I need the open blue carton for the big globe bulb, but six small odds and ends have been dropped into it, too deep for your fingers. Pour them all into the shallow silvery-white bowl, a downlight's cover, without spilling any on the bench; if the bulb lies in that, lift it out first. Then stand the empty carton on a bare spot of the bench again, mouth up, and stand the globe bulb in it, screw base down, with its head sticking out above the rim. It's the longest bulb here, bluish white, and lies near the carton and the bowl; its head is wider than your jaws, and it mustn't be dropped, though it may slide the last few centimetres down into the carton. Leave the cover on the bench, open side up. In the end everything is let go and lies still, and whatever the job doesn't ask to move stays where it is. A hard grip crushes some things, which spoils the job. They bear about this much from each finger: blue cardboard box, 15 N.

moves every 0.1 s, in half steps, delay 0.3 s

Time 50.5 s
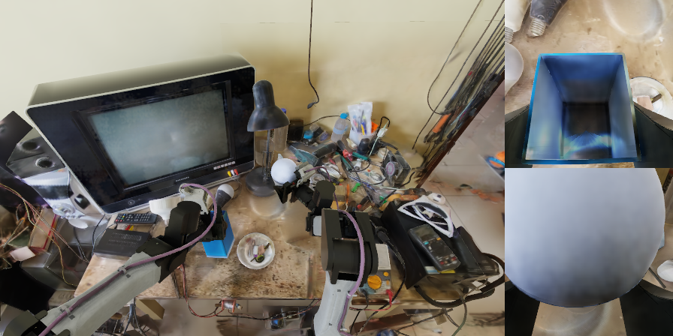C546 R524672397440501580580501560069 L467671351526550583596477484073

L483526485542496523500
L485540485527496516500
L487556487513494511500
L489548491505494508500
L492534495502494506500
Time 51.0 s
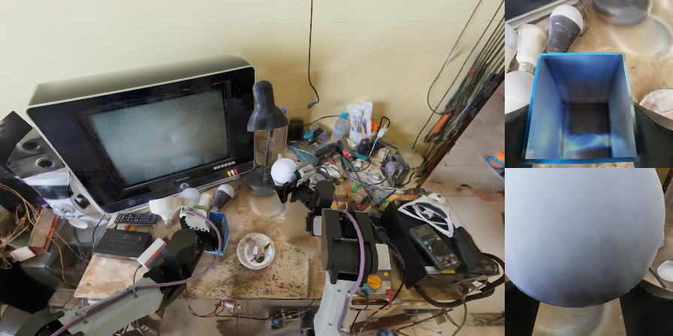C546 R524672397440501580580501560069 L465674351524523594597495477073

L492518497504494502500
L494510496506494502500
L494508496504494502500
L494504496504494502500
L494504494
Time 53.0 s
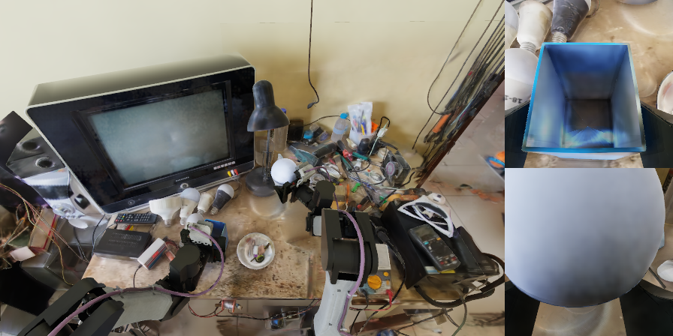C546 R524672397440501580580501560069 L463685349520522596598501479086

R427442465504500500490 L509428511508500493500
R429430465508498499490 L521426511510508493500
R435436462508500499490 L530432506506514496500
R431444459 L538434503504520496500
R427446455506500500490 L532432496504528498500
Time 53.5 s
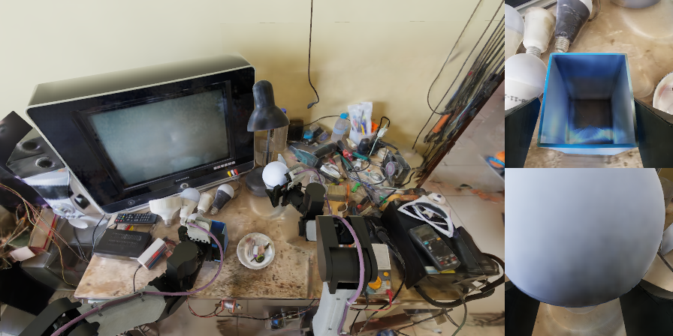C546 R515671392441504580581503559069 L463680348520523595598502479086

R429444453506500500490 L525434486504534498500
R435444454506500502490 L519436481504536500500
R437444452506500502490 L502444474504538502500
R437446452506500502490 L488452469504540504500
R436448450506500502490 L479458463504540504500
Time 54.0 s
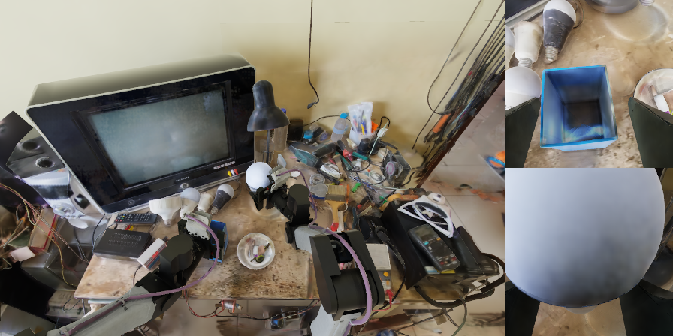C546 R500664383439504579579502561069 L465672346531526591595501468086

R438446448506502502490 L481464457504542504500
R440448444 L485470453506544506500
R442448446506502504490 L487472451508544505500
R444450444506502504490 L486476449508544505500
R446456444 L484480445510544505500
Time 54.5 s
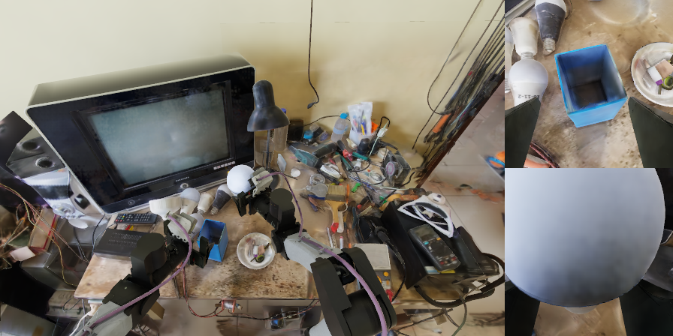C546 R486657373436504577577501564069 L457668338545531584588501452086

R446458442502502502490 L486478447512542505500
R448460439502500504490 L481480449510532503500
R452462441504498504490 L477484457508522501500
R456462447504498506490 L476482468508516501500
R467468456504498506490 L482478477510514501500
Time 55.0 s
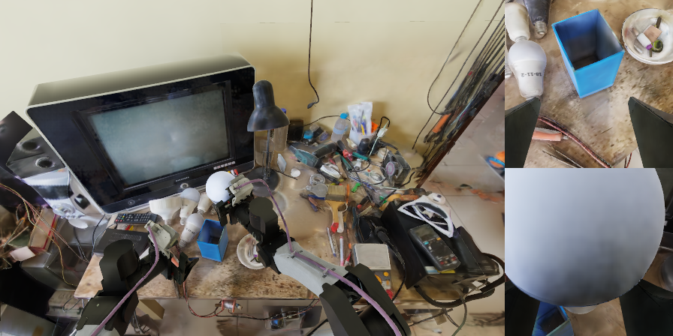C546 R473652361434504575575501566069 L449669327557534575579501439086

R478484467504498506490 L491474489512512501500
R484496475 L498472496512510501500
R488504477502498504490 L502474498510506499500
R487508479 L500476500508504499500
R489508483500496502490 L500480500506504500500
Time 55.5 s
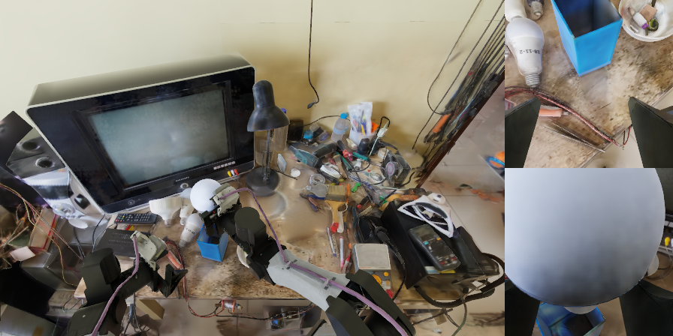C546 R464650353431503573573500569069 L443671321559536572578499437086

R487510483 L498482502
R487514485 L498482502504502500500
R485518483498494500490 L498482502
R487518485 L498482502
R487510487 L498480502
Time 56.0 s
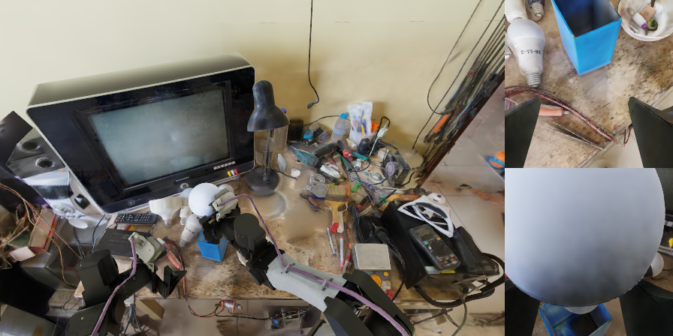C546 R463651351431501572572500569069 L443670321559535573578500437086

R489506487 L500480504
R489502489 L502478504506504500500
R491500489 L502478504506504500500
R491500489 L502484504
R491500489 L502492502
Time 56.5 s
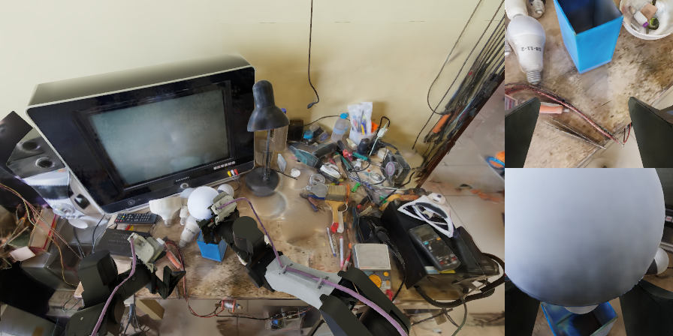C546 R462654350430502571571500570069 L442670320558535573578500438086

R493500492
R496498496
hold
hold
hold
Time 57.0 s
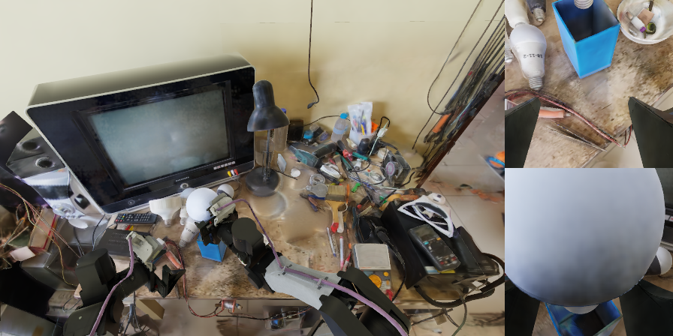C546 R461654349429502571571500571069 L443668321560533573577501436086

hold
R500510500
R500524500500498502490
R502550500
R504570500
R506570502
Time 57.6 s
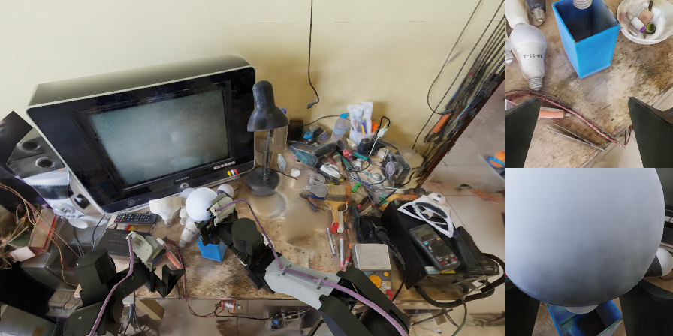C546 R461654349429500570570501571069 L443668321560533573577501436086

R504558502
R502544502498500498490
R502536502
R504534502
R504530502
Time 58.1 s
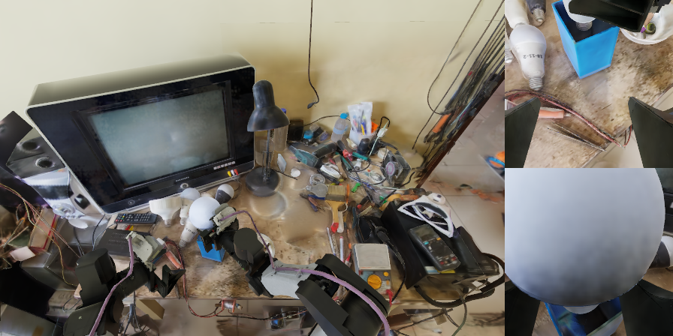C546 R461664348429500570570501571069 L443668321560533573577501436086

R504526504
R504524504
R504524504
R504522502
R504516502
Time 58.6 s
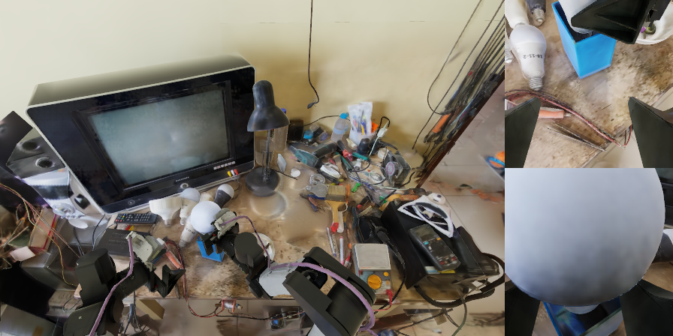C546 R461669348429500570570501571069 L443668321560533573577501436086

R504510502
R504506504
R504506504
R504506504
R502506502
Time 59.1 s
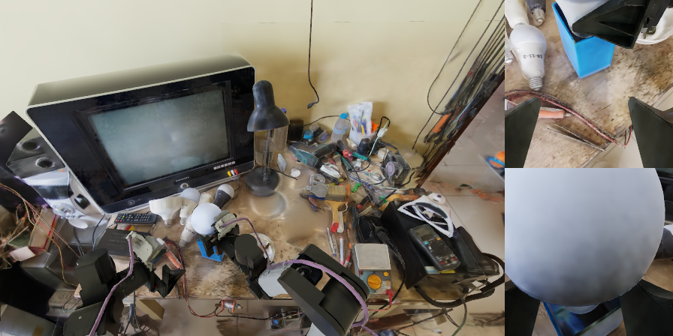C546 R461672348429500570570501571069 L443668321560533573577501436086

R502504500
hold
hold
hold
hold
R502500502502500500519
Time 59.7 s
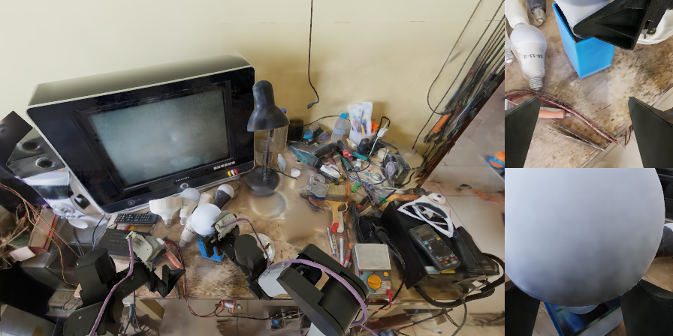C546 R461672348429501570570501571069 L442668321560533573577501436086

R502500502502500500519
R500502500500500500516
hold
hold
hold
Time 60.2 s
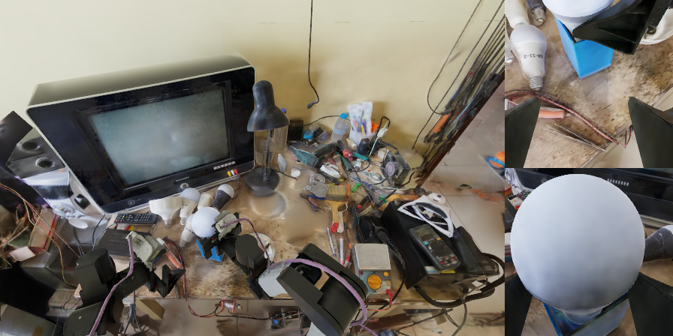C546 R461672348429500570570501571086 L442668321560534573577501436086

hold
R504502498
R506502494
R519502481
R530498468
R545482453
R552476446
R545472455
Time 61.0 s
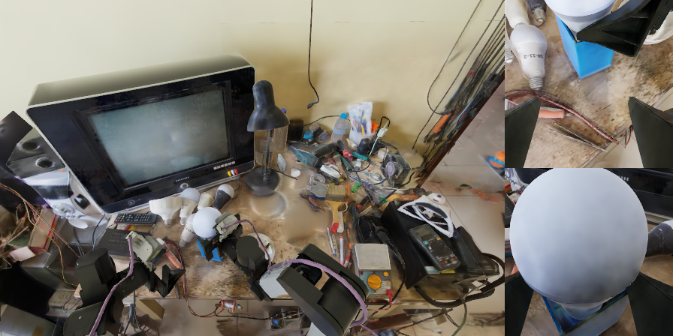C546 R463673347429501570570501571087 L442668321560534573577501436086

R539452459
R541440457
R534430466504500504500
R522432476507500508500
R509462489
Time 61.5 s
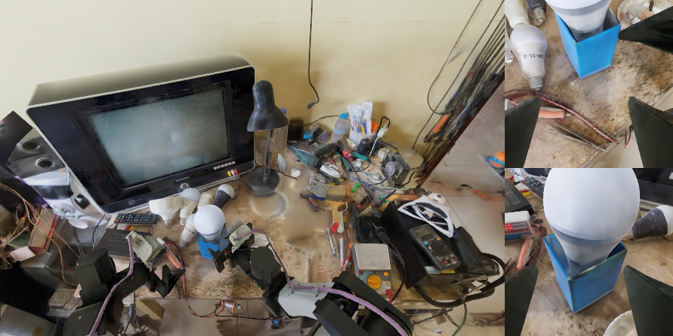C546 R472671338429504570570501571087 L442668321560534573577501436086

R502472498
R500480500
R500480500
R500480500
R498478500
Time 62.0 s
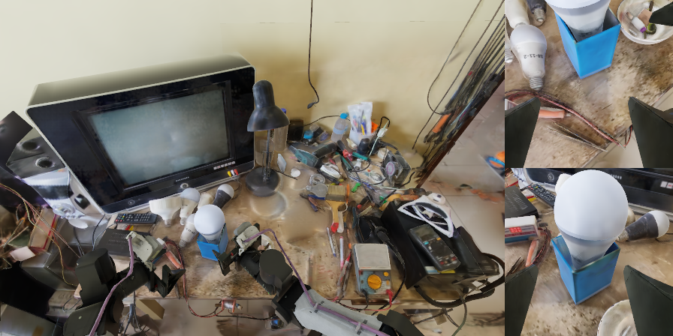C546 R477664333429503570570501571087 L442668321560534573577501436086

R498480502
R498484502
R498486502
R496488502
R498490502
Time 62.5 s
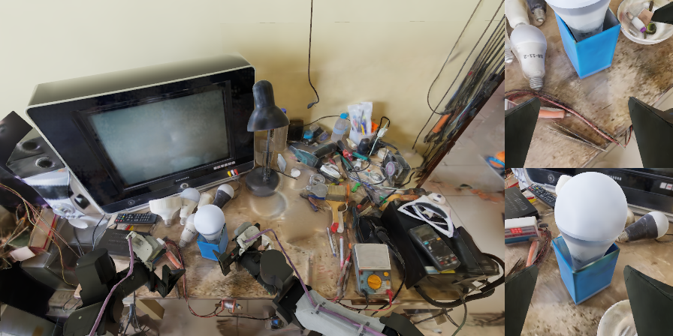C546 R477663333429502570570501571087 L442668321560533573577501436086

R498494502
hold
hold
hold
hold
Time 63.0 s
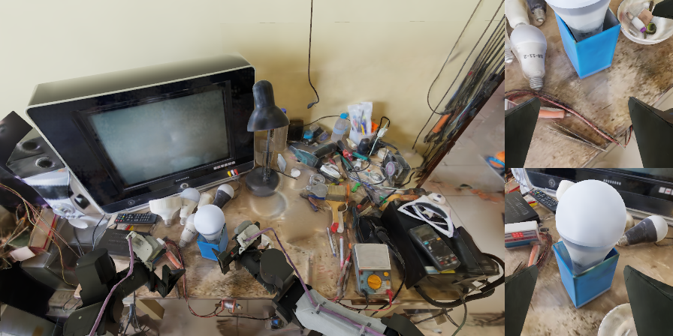C546 R477661333429501570570502571087 L442668321560533573577501436086

hold
hold
hold
hold
hold
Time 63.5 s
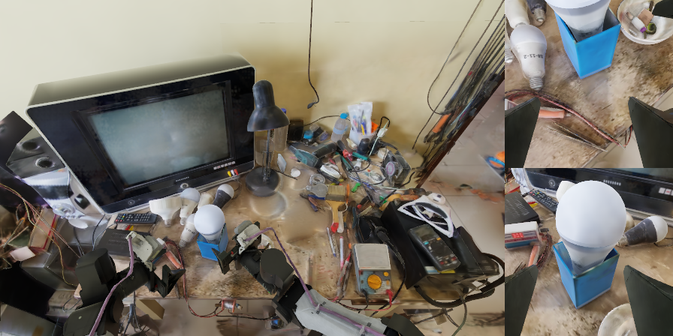C546 R476661333429500570570502571087 L442668321560533573577501436086

hold
hold
hold
hold
hold
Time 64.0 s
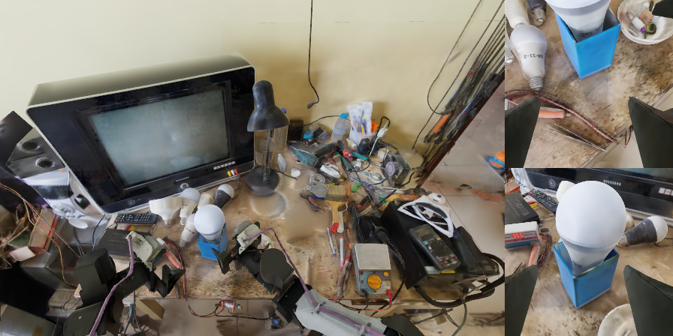C546 R476661333429500570570502571087 L442668321560533573577501436086

done
